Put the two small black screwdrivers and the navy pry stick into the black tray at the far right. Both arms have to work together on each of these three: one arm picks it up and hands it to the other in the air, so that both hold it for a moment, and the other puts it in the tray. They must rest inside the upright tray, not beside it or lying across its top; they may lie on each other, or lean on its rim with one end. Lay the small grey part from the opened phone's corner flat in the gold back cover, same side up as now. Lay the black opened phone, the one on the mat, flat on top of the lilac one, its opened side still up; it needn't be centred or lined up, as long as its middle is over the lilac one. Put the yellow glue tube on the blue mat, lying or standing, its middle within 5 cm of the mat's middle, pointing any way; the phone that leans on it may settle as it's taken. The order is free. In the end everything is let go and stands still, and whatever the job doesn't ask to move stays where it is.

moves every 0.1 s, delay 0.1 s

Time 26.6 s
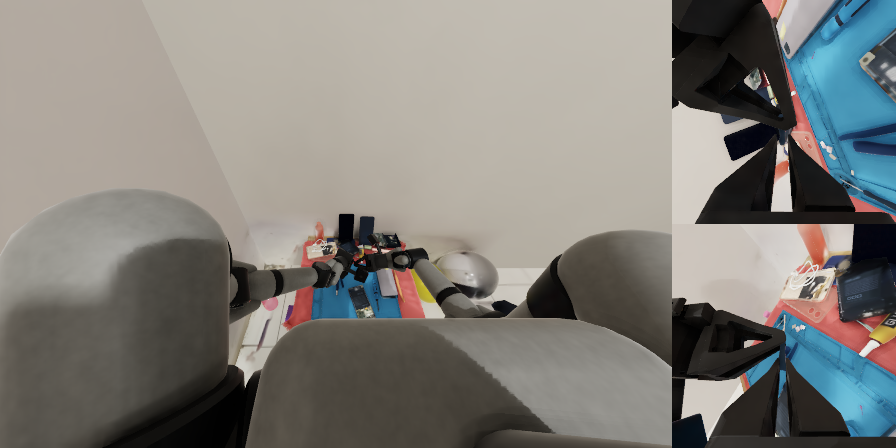C545 R521673356417551521553565554007e576603271 L517672362543564563463577447018e452584285

hold
hold
hold
hold
L499498500
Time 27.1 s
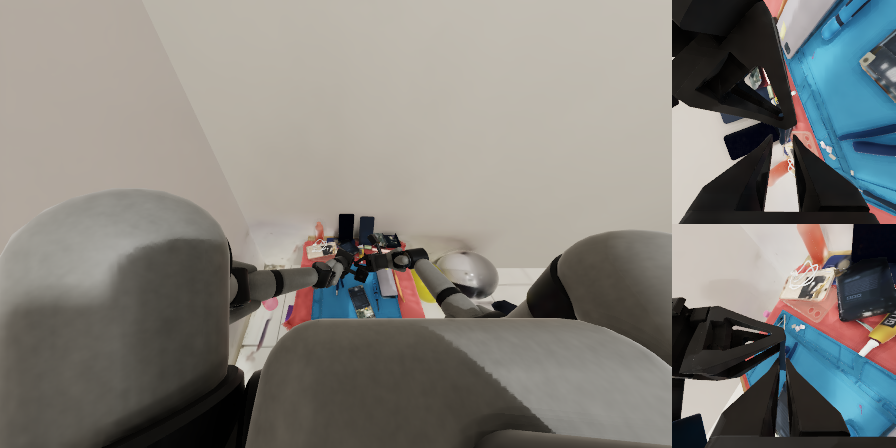C545 R521673356417551521553565554007e576603271 L517672362543564564464577447024e451584285

L499498498
R503500502 L495494493500501501500
R506500503 L490491489
R518501507 L486494490498503506500
R531501513501501499500 L485498493497505509500
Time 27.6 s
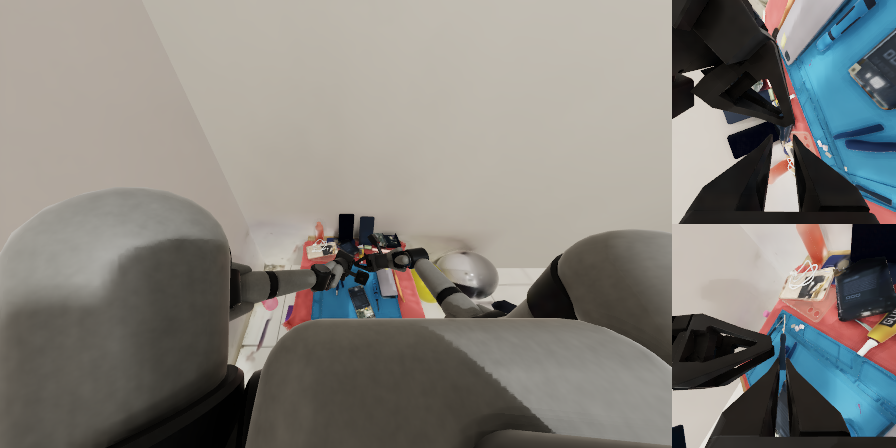C545 R522673356416551521553565554007e577603271 L517670358543565562462576447024e448582284

R528501512 L491498497498504506500
R524501513501503496500 L495501499498505507500
R526504515502504494500 L497506497496508509500
R530505518502504493500 L498507498496509509500
R530505521503506491500 L497506500497509510500
